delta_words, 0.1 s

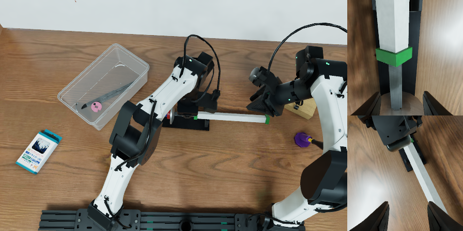R 248 705 355, -62 78 12, 44 22 87, 36. L 62 833 386, 3 100 -5, -7 -5 -100, 39. Camera 933, 1 91 41, 100 -2 0

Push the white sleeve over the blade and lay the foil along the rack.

R right 0 tipaway 0 open 1 L left 19 up 61 near 17 tipaway 3 tipright 2 open 1
